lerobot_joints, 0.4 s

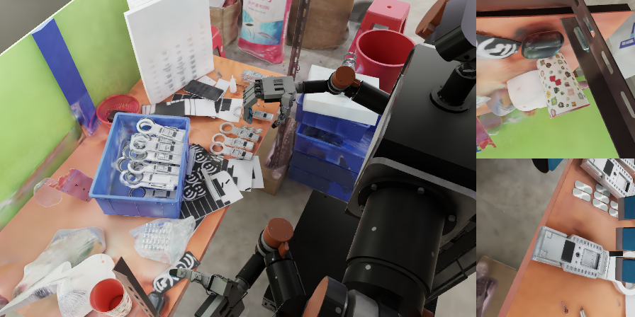R joints 108 -87 -93 -86 -116 -32 127, 462 -241 40, -3 16 -99, -100 6 4, 68, tips -100 -54 142, -119 -140 144, -90 -154 141, -63 -170 138. L joints -96 -87 -40 89 95 -130 31, 386 485 148, 94 2 -33, -13 95 -30, 144, tips -105 35 147, -157 205 127, -127 222 126, -95 234 127. Camera 128 617 1039, 28 -53 -80, -88 -47 0
{"right_j1.pos": 108.4, "right_j2.pos": -87.4, "right_j3.pos": -93.1, "right_j4.pos": -85.8, "right_j5.pos": -116.4, "right_j6.pos": -31.9, "right_j7.pos": 127.4, "right_grip.pos": 48, "right_thumb_x.pos": -99.6, "right_thumb_y.pos": -54.4, "right_thumb_z.pos": 142.5, "right_index_x.pos": -118.8, "right_index_y.pos": -139.7, "right_index_z.pos": 144.3, "right_middle_x.pos": -90.0, "right_middle_y.pos": -153.9, "right_middle_z.pos": 141.1, "right_ring_x.pos": -63.0, "right_ring_y.pos": -170.5, "right_ring_z.pos": 138.1, "left_j1.pos": -96.1, "left_j2.pos": -86.7, "left_j3.pos": -40.4, "left_j4.pos": 88.5, "left_j5.pos": 95.3, "left_j6.pos": -130.3, "left_j7.pos": 30.8, "left_grip.pos": 100, "left_thumb_x.pos": -104.6, "left_thumb_y.pos": 35.3, "left_thumb_z.pos": 147.1, "left_index_x.pos": -156.8, "left_index_y.pos": 204.6, "left_index_z.pos": 127.2, "left_middle_x.pos": -127.0, "left_middle_y.pos": 221.8, "left_middle_z.pos": 126.3, "left_ring_x.pos": -94.5, "left_ring_y.pos": 234.4, "left_ring_z.pos": 126.7}

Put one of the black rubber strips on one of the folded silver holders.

{"right_j1.pos": 108.3, "right_j2.pos": -86.7, "right_j3.pos": -93.1, "right_j4.pos": -86.0, "right_j5.pos": -115.7, "right_j6.pos": -32.0, "right_j7.pos": 127.2, "right_grip.pos": 49, "right_thumb_x.pos": -100.3, "right_thumb_y.pos": -54.3, "right_thumb_z.pos": 142.5, "right_index_x.pos": -118.2, "right_index_y.pos": -138.9, "right_index_z.pos": 144.2, "right_middle_x.pos": -89.7, "right_middle_y.pos": -153.4, "right_middle_z.pos": 141.1, "right_ring_x.pos": -62.9, "right_ring_y.pos": -170.3, "right_ring_z.pos": 138.0, "left_j1.pos": -96.1, "left_j2.pos": -86.7, "left_j3.pos": -40.4, "left_j4.pos": 88.5, "left_j5.pos": 95.3, "left_j6.pos": -130.3, "left_j7.pos": 30.8, "left_grip.pos": 100, "left_thumb_x.pos": -104.5, "left_thumb_y.pos": 35.5, "left_thumb_z.pos": 147.1, "left_index_x.pos": -157.1, "left_index_y.pos": 204.9, "left_index_z.pos": 126.9, "left_middle_x.pos": -127.0, "left_middle_y.pos": 221.8, "left_middle_z.pos": 126.3, "left_ring_x.pos": -94.5, "left_ring_y.pos": 234.4, "left_ring_z.pos": 126.7}
